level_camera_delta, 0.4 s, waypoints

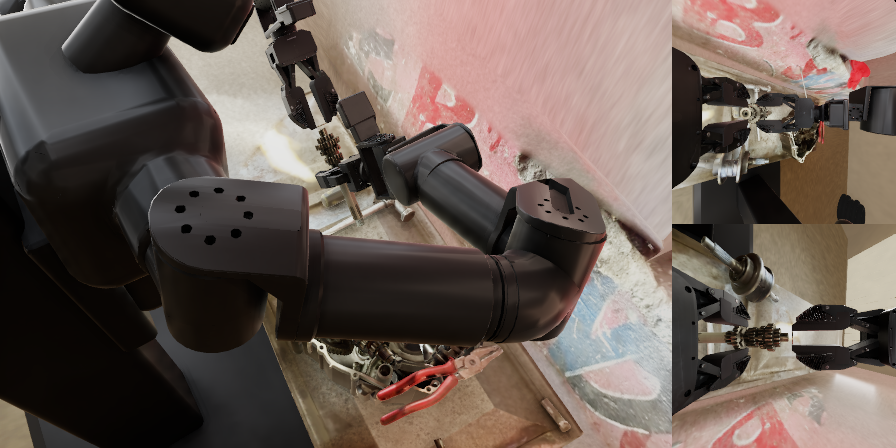R 1 772 654, -38 71 59, 85 0 53, 40. L -34 691 710, 37 71 -59, -84 0 -54, 24. Camera 905, 0 83 56, 100 0 0

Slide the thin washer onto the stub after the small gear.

R500500500500500500460 L501508496500500500476
